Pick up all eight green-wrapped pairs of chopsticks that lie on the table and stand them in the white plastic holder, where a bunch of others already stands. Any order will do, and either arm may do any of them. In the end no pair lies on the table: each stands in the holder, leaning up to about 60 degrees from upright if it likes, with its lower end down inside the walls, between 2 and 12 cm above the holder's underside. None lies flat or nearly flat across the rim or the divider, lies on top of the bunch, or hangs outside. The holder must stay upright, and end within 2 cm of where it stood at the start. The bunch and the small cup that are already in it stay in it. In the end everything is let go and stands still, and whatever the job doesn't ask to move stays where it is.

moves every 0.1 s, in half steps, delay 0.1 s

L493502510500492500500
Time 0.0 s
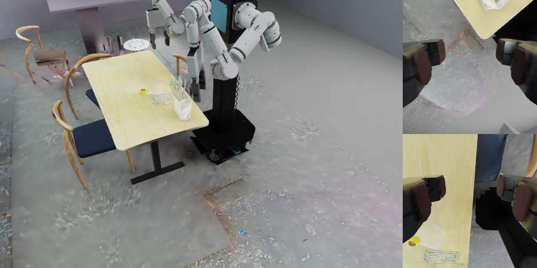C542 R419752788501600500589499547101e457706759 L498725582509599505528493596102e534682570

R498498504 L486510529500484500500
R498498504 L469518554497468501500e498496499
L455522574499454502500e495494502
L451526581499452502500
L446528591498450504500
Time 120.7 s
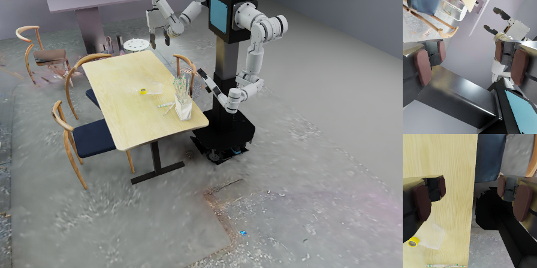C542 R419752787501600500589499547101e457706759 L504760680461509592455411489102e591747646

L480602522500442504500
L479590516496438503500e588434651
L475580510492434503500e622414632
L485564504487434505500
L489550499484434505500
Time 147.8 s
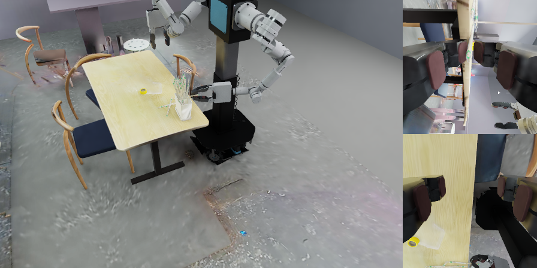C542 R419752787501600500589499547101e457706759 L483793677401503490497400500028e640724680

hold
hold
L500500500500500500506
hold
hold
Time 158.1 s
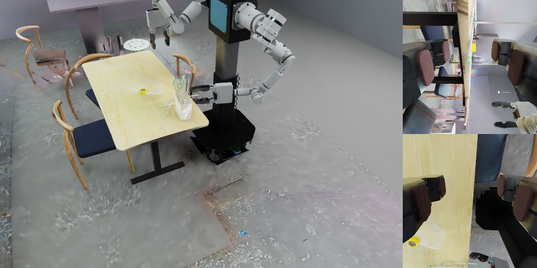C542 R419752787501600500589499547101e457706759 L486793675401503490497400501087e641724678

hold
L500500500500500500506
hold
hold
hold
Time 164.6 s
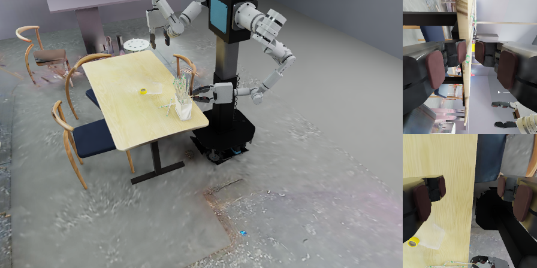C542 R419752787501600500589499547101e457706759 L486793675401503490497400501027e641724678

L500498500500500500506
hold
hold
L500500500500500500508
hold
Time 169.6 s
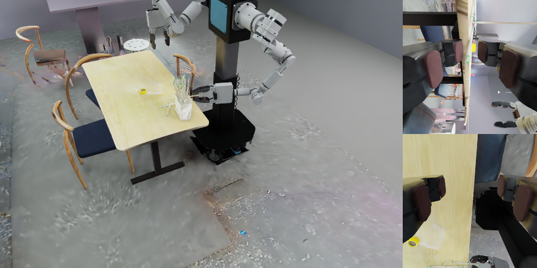C542 R419752787501600500589499547101e457706759 L486793675401503490497400501033e641724678

L500500500500500500506
hold
hold
hold
hold
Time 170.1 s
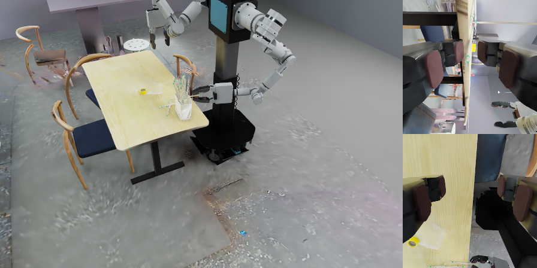C542 R419752787501600500589499547101e457706759 L486793675401503490497400501037e641724678

hold
hold
L500500500500500500505
hold
hold
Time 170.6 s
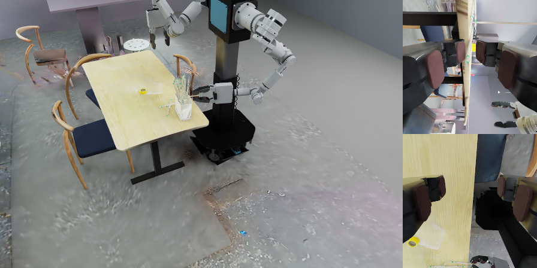C542 R419752787501600500589499547101e457706759 L486793675401503490497400501032e641724678

hold
hold
hold
L500500500500500500505
hold
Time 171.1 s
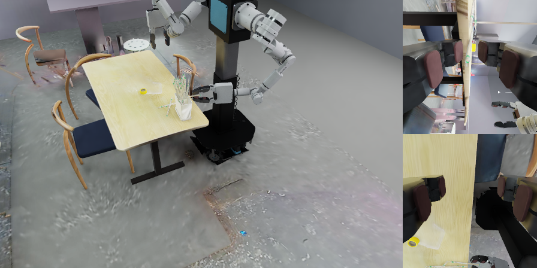C542 R419752787501600500589499547101e457706759 L486793675401503490497400501034e641724678

hold
hold
hold
hold
hold
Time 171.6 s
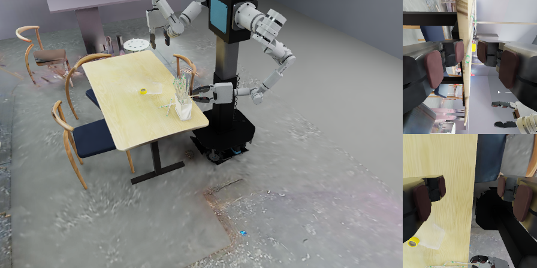C542 R419752787501600500589499547101e457706759 L486793675401503490497400501036e641724678

hold
hold
L500500500500500500505
hold
hold
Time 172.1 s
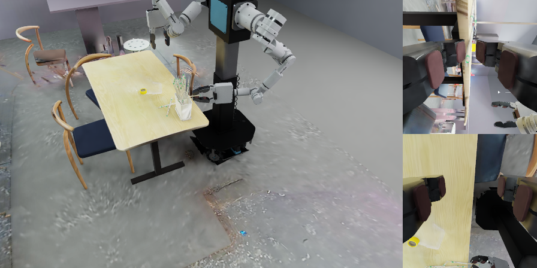C542 R419752787501600500589499547101e457706759 L486793675401503490497400501030e641724678

hold
hold
hold
hold
hold
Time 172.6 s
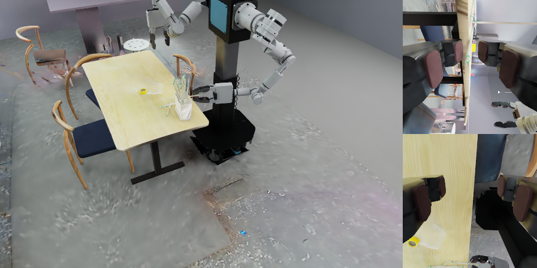C542 R419752787501600500589499547101e457706759 L486793675401503490497400501034e641724678

hold
hold
hold
hold
hold
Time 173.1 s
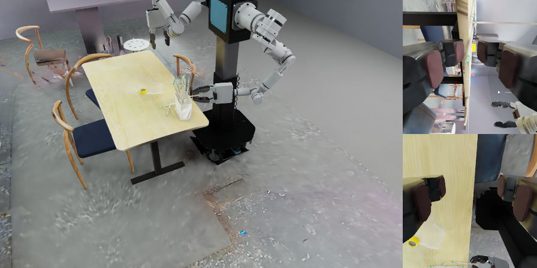C542 R419752787501600500589499547101e457706759 L486793675401503490497400501036e641724678

hold
hold
hold
hold
hold
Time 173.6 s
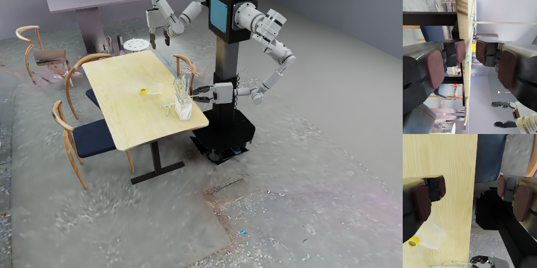C542 R419752787501600500589499547101e457706759 L486793675401503490497400501032e641724678

L500500500500500500505
hold
hold
hold
hold
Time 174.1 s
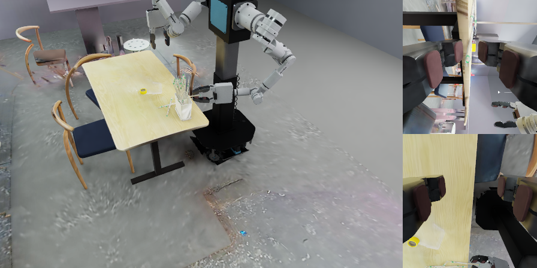C542 R419752787501600500589499547101e457706759 L486793675401503490497400501034e641724678

hold
hold
hold
hold
hold
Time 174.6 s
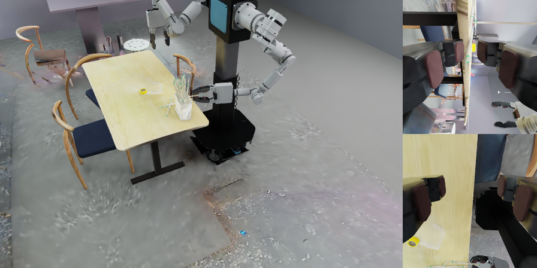C542 R419752787501600500589499547101e457706759 L486793675401503490497400501035e641724678

hold
hold
hold
hold
hold
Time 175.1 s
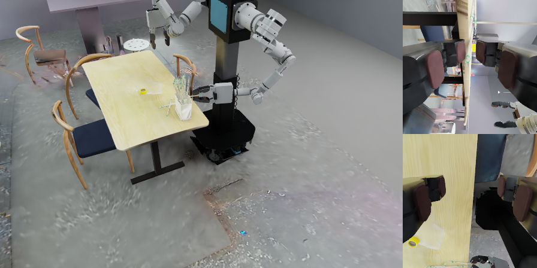C542 R419752787501600500589499547101e457706759 L486793675401503490497400501032e641724678

hold
hold
hold
L500500500500500500530
L500500500500500500525
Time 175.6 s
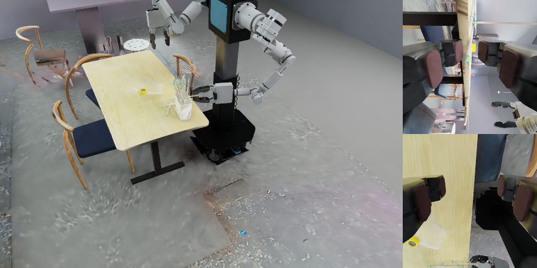C542 R419752787501600500589499547101e457706759 L486793675401503490497400501046e641724678

L500500500500500500509
hold
hold
L500500500500500500506
hold
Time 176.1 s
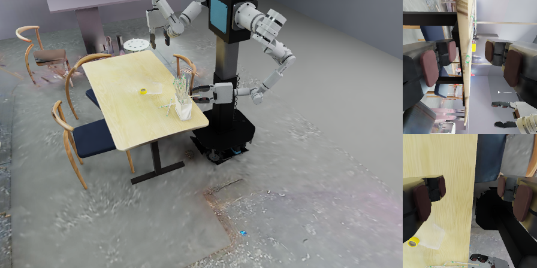C542 R419752787501600500589499547101e457706759 L486793675401503490497400501063e641724678

hold
L499500502500500500505
hold
hold
hold
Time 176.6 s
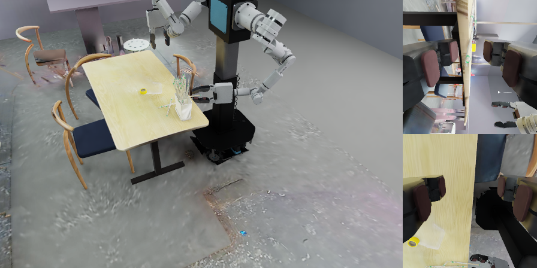C542 R419752787501600500589499547101e457706759 L486793675401503490497400501058e641724678

L500500500500500500507
hold
hold
L500500500500500500505
hold
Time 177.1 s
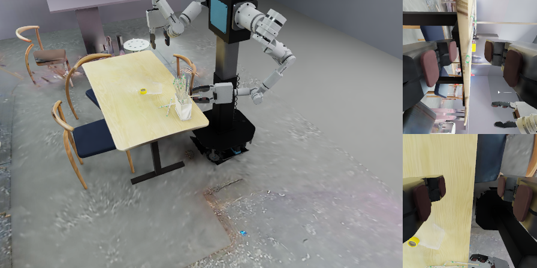C542 R419752787501600500589499547101e457706759 L486793675401503490497400501063e641724678

hold
hold
L500500500500500500506
hold
hold
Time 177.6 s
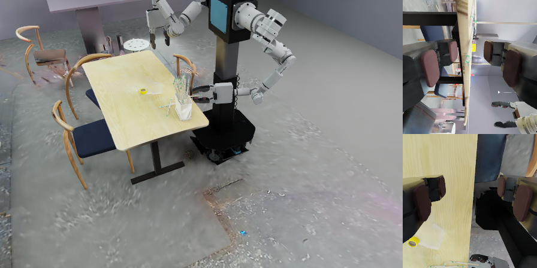C542 R419752787501600500589499547101e457706759 L486793675401503490497400501058e641724678

L500500500500500500508
hold
hold
hold
hold
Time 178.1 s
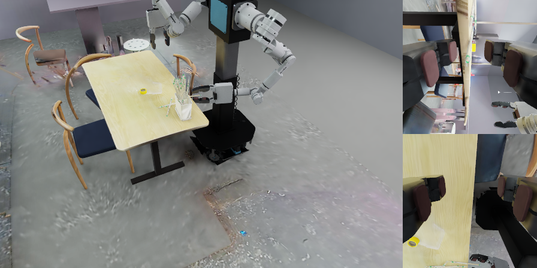C542 R419752787501600500589499547101e457706759 L486793675401503490497400501063e641724678

hold
hold
L500498500500500500505
hold
hold
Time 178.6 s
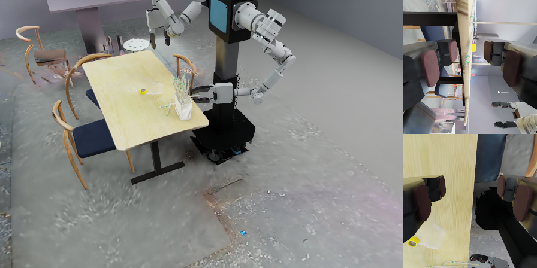C542 R419752787501600500589499547101e457706759 L486793675401503490497400501058e641724678

L500500500500500500508
hold
hold
L500500500500500500505
hold
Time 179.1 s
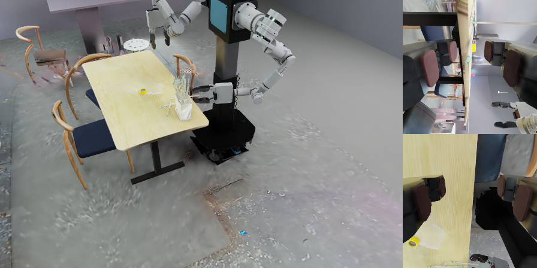C542 R419752787501600500589499547101e457706759 L486793675401503490497400501063e641724678

hold
hold
L500500500500500500506
hold
hold
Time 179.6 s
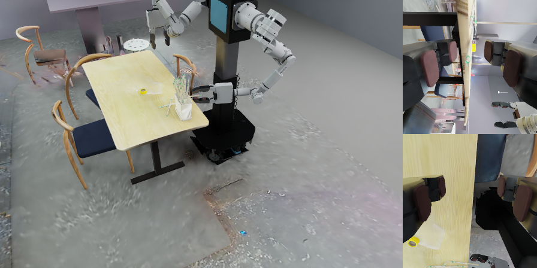C542 R419752787501600500589499547101e457706759 L486793675401503490497400501060e641724678

L500500500500500500535
L500500500500500500533
L500500500500500500521
L500500500500500500510
hold
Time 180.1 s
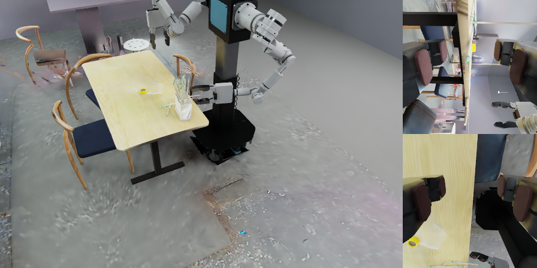C542 R419752787501600500589499547101e457706759 L486793675401503490497400501100e641724678

hold
L500500500500500500505
hold
hold
hold
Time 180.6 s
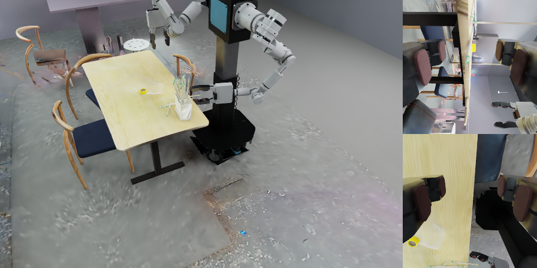C542 R419752787501600500589499547101e457706759 L486793675401503490497400501102e641724678

hold
hold
hold
hold
hold
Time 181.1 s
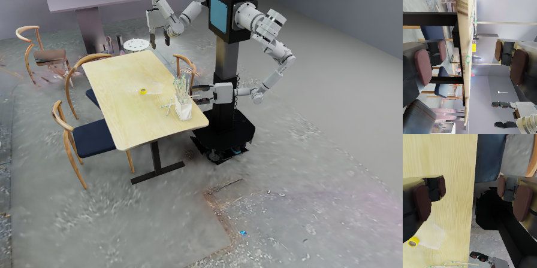C542 R419752787501600500589499547101e457706759 L486793675401503490497400501101e641724678

hold
hold
hold
hold
hold
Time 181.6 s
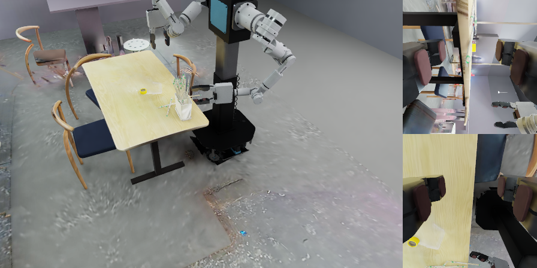C542 R419752787501600500589499547101e457706759 L486793675401503490497400501102e641724678

hold
hold
hold
hold
hold
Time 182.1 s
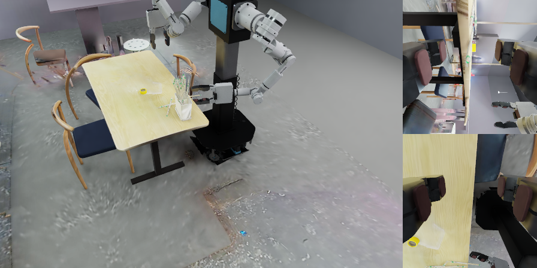C542 R419752787501600500589499547101e457706759 L486793675401503490497400501101e641724678

hold
hold
hold
hold
hold
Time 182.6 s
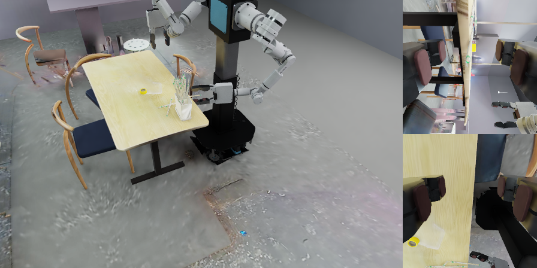C542 R419752787501600500589499547101e457706759 L486793675401503490497400501101e641724678

hold
hold
hold
hold
hold
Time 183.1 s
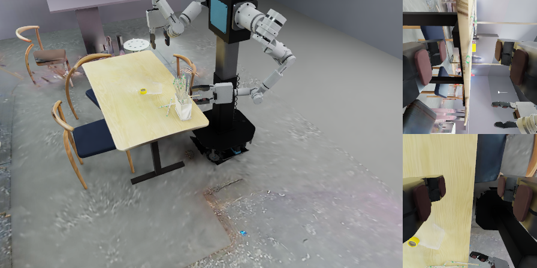C542 R419752787501600500589499547101e457706759 L486793675401503490497400501101e641724678

hold
hold
hold
hold
hold
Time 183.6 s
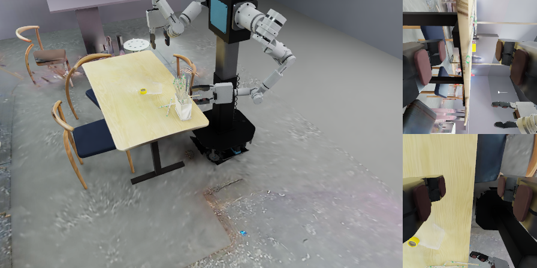C542 R419752787501600500589499547101e457706759 L486793675401503490497400501101e641724678

hold
hold
hold
hold
hold
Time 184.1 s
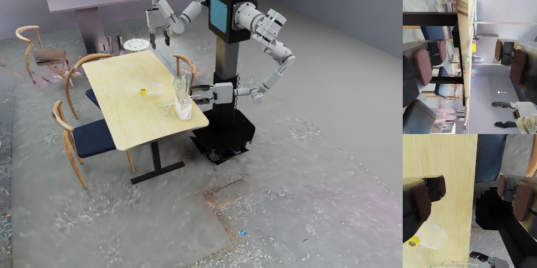C542 R419752787501600500589499547101e457706759 L486793675401503490497400501101e641724678

hold
hold
hold
hold
hold
